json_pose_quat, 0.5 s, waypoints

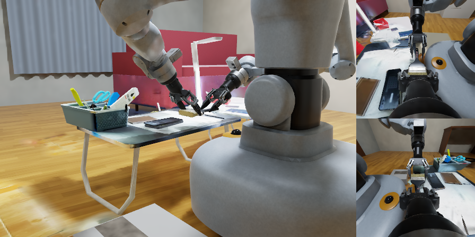R 336 5 68, 2 83 -55, 100 -3 0, 48. L 341 73 61, -2 -64 -76, -100 4 0, 80. Camera -443 828 259, 74 -64 -20, -66 -76 0
{"right": {"position": [0.336, 0.005, 0.068], "rotation": [0.330, -0.632, -0.614, -0.339], "gripper": 0.048}, "left": {"position": [0.341, 0.073, 0.061], "rotation": [0.248, 0.651, -0.677, 0.238], "gripper": 0.080}}

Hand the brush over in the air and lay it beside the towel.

{"right": {"position": [0.338, -0.011, 0.087], "rotation": [0.327, -0.634, -0.613, -0.339], "gripper": 0.046}, "left": {"position": [0.343, 0.141, 0.061], "rotation": [0.246, 0.651, -0.677, 0.239], "gripper": 0.060}}
